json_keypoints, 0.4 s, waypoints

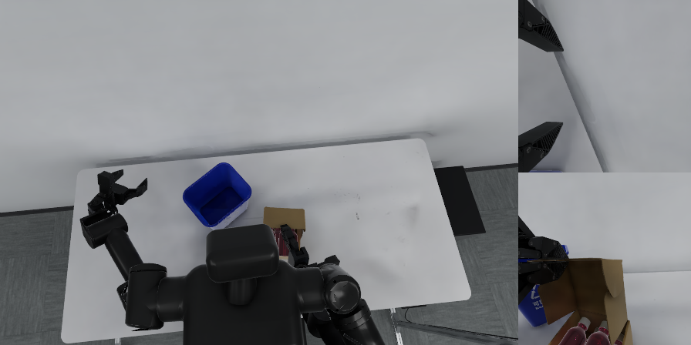R 225 -146 288, 88 26 -39, -42 5 -91, 2. L 494 435 236, 76 -32 -56, -39 -92 -1, 103. Camera -10 -43 1512, 35 -2 -94, -6 -100 0
{"right": {"points": [118.7, -177.4, 335.0, 229.2, -147.0, 297.7, 220.2, -145.9, 278.1]}, "left": {"points": [401.9, 473.4, 303.8, 469.8, 378.6, 235.9, 517.6, 491.9, 237.0]}}

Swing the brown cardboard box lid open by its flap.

{"right": {"points": [241.3, -186.5, 357.4, 331.6, -153.2, 285.0, 317.4, -151.6, 270.9]}}
